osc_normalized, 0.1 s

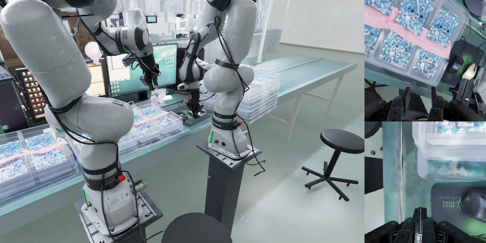R 262 -346 64, -18 -1 -98, 98 4 -18, 10. L 290 -83 303, 12 -28 -95, 43 -85 31, 39. Camera -581 424 647, 69 -54 -48, -62 -79 1

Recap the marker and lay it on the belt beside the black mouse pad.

[-0.006, 0.002, -0.050, 0.005, -0.011, -0.003, 1.00, 0.000, 0.000, 0.000, 0.000, 0.000, 0.000, 0.11]
